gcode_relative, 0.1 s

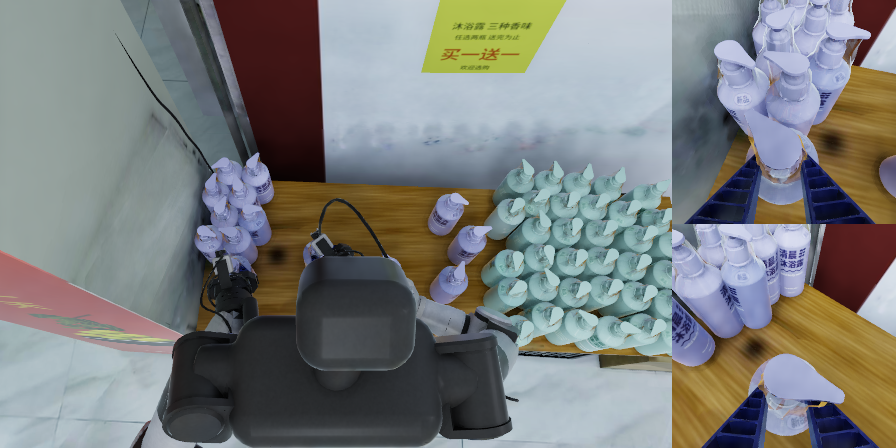R 348 46 192, 59 50 -63, 65 -76 0, 32. L 301 270 197, 76 19 -62, 24 -97 0, 34. Camera -40 3 1474, 34 -1 -94, -1 -100 0

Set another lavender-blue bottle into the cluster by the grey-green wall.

T1 G91 G1 X2.3 Y2.6 Z-0.6 A0.0 B0.0 C0.0 S0.0
T2 G91 G1 X-0.1 Y2.9 Z-0.4 A0.2 B0.1 C0.3 S0.0
